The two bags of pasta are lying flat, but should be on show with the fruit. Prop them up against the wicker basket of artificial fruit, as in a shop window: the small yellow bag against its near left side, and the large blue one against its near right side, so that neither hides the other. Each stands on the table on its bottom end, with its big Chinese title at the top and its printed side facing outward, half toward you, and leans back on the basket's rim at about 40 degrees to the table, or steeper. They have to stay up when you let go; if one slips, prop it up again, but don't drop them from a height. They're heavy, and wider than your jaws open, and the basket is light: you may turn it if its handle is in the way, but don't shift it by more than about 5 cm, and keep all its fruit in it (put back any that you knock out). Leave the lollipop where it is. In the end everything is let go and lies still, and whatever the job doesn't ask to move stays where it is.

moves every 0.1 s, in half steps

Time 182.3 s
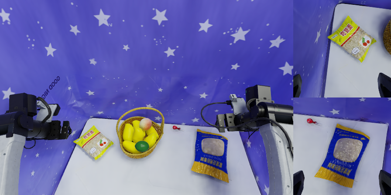C546 R587638341499589545600499504098 L409638335498588548600499505098

L504512510496494498500
L510524520491486494500
L515544533485476491500
L522558543482466490500
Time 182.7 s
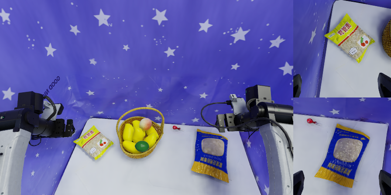C546 R587638341499589545600499504098 L412643338499590543599496510098

L521566546480460491500
L518570545480456491500
L510550531487462494500
L510550531487462494500
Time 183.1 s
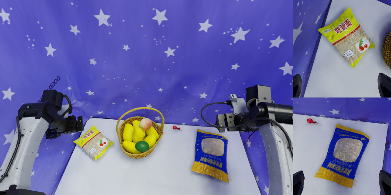C546 R587638341499589545600499504098 L415654345498595532596493527098

L512554535487462494500
L511552533488468496500
L513560532485468495500
L515562533485466495500
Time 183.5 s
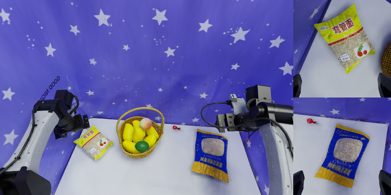C546 R587638341499589545600499504098 L417663350497597523591493541098

L515562533488468496500
L517566532486466497500
L516568530485464495500
L516560526488468496500
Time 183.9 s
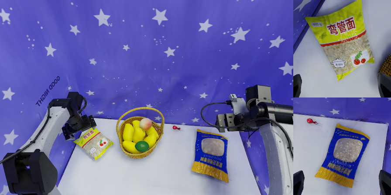C546 R587638341499589545600499504098 L420675355497599513583495555098

L514560527488466496500
L516554523490466495500
L515550521490468495500
L514542519494472494500
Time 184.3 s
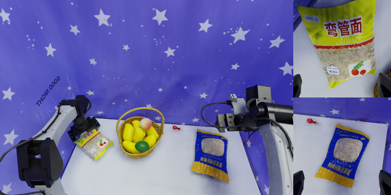C546 R587638341499589545600499504098 L421685357498600504574499567098

L513530518498478497500
L512526516500482496500
L512526512498486497500
L511526507496488498500
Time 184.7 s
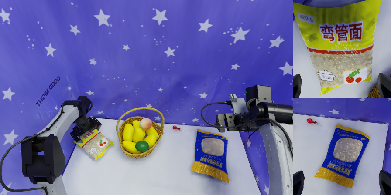C546 R587638341499589545600499504098 L422689359499600504568498573098

L511524503496490498500
L511524503496490498500
L511524503496492498500
L511526503496492498500
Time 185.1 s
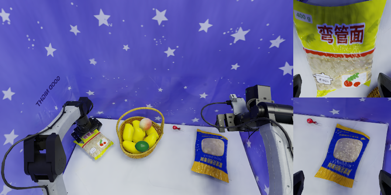C546 R587638341499589545600499504098 L422691359499600503565499576098

L510522501496494498500
L509514499
L509510499
L507510500
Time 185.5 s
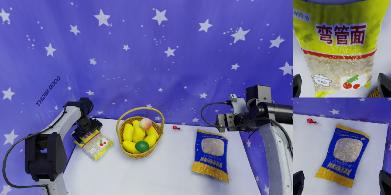C546 R587638341499589545600499504098 L423692359499600502564499577098

L507510500
L507510500
L507508500
L504504500
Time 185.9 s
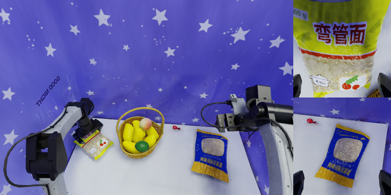C546 R587638341499589545600499504098 L423693359500600501564499577098

hold
hold
hold
L499522498
L501544497
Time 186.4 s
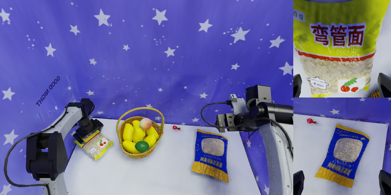C546 R587638341499589545600499504098 L424695360500600502563498577098

L499550491
L499544491
L500532493497504499500
L500524493498508501500
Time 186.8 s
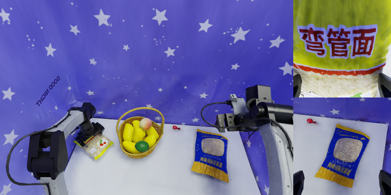C546 R587638341499589545600499504098 L424702360501600503563498577098

L502520480497518502500
L503516470497530502500
L505512462495540503500
L505508455492548502500
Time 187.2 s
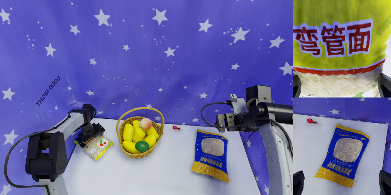C546 R587638341499589545600499504098 L425703359501600506570495571098

L506510452490552504500
L505510447490554504500
L506510445490554504500
L505512443489554505500
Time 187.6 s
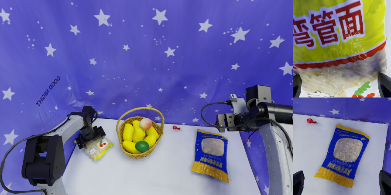C546 R587638341499589545600499504098 L426703356501600507584495554098

L501510452488540503500
L501510452488538503500
L501510452488538503500
L500510451489536505500
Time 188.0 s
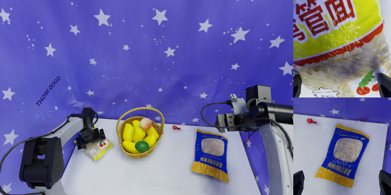C546 R587638341499589545600499504098 L427703353503600507591495541098

L500510451489538505500
L500510451490540506500
L499510452490538506500
L495510458488530507500
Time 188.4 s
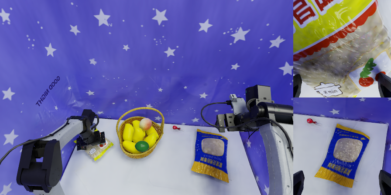C546 R587638340499589545600499504098 L428703351503600507596495529098

L494510464488522507500
L492510467490516506500
L493508469490512506500
L491506470490510506500
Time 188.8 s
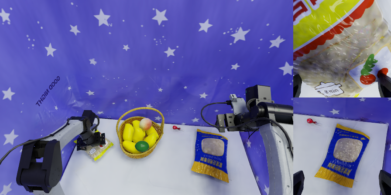C546 R587638340499589545600499504098 L428703350503600506597495524098

L492506472490508506500
L492504475491506505500
L492506479493504504500
L492504484494504506500
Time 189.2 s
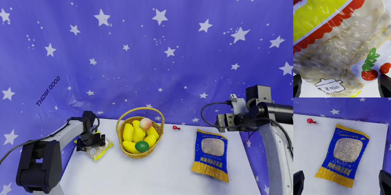C546 R587638340499589545600499504098 L428703348503600504597496522098

L492504486496502505500
L490504492
L489500502
L489492516505496504500
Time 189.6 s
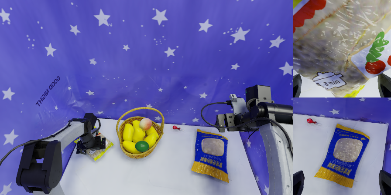C546 R587638340499589545600499504098 L428705344503600499598498519098

L490492518507496503500
L493492519507496503500
L494492518506496501500
L497492514
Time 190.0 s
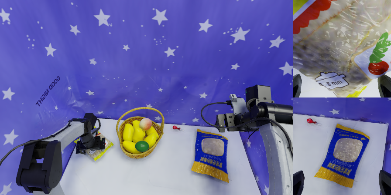C546 R587638340499589545600499504098 L428705344501600499598499519098

L498492515
L499492514
L500492512
L501496509
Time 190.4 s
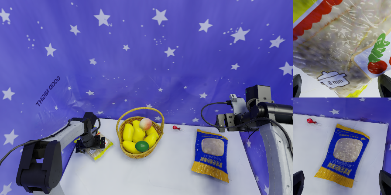C546 R587638340499589545600499504098 L427704345500600500598500519098

L503498505
L503500505
L504500502
L504500502
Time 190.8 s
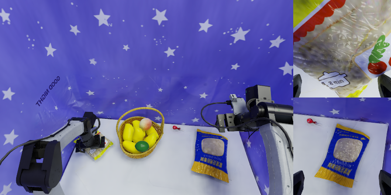C546 R587638340499589545600499504098 L427704346500600501598500520098

L504500500
L504500500
L504500500
L504500500
L504500500
L504502500
L504500500
L506478499499502498480
L505456497500502500480
L498432513505498504473
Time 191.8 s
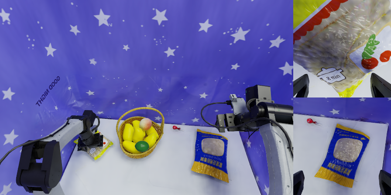C546 R587638340499589545600499504098 L428702346502600500598498521079

L492416526509494506483
L491432555518484510475
L492458571523478514482
L493486549513480513491
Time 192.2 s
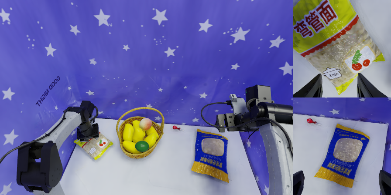C546 R587638340499589545600499504098 L427690355499600509596498528046

L495502553511478514480
L499502564514476515480
L502498560516480514490
L508502563516480514481
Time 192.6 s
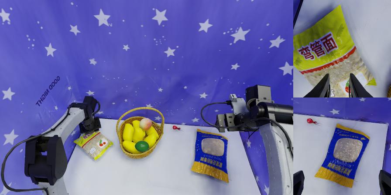C546 R587638340499589545600499504098 L425690367491598517591501541020

L511506568517478516482
L510510559514480515493
L508512551512480516494
L504510549515478517494
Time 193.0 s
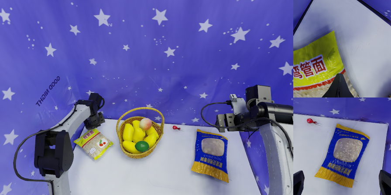C546 R587638340499589545600499504098 L426692376485596523586502550000

L506508548517480516500
L505508527510486513500
L504510518507488512500
L504512518506490510500
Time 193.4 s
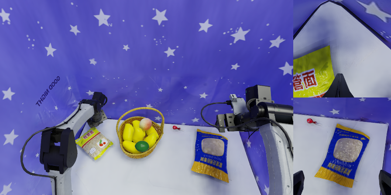C546 R587638340499589545600499504098 L426693383477593529580501560000

L507514519508492509500
L507516515506494510500
L507514512505496509500
L507516507504496510500
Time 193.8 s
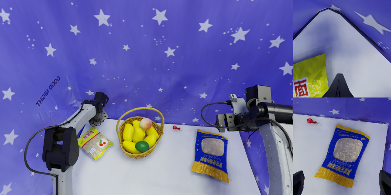C546 R587638340499589545600499504098 L425695387474591532577500564000

L507516507502496508500
L509516506501498509500
L509512504500500507500
L510506501500502507500
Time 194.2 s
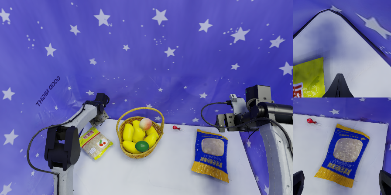C546 R587638340499589545600499504098 L425697388472590532575500566000

L510502501501502506500
L512500500501504506500
L511502498499504506500
L511502495499504506500
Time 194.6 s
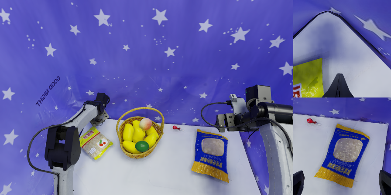C546 R587638340499589545600499504098 L425697389471590533575500566000

L510502496499504506500
L504504495
L500504496
L498504497
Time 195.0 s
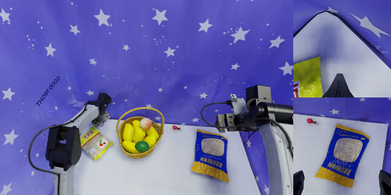C546 R587638340499589545600499504098 L426697389470589534576501565000

L498506497
L500506496
L500506496
L500506496
L500506496
L500504496
hold
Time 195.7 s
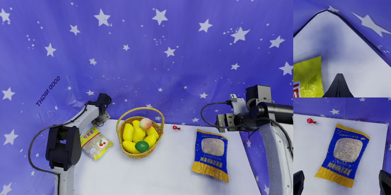C546 R587638340499589545600499504098 L426697388469589533576502565000

hold
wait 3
L499520498
L500542496
L498560489
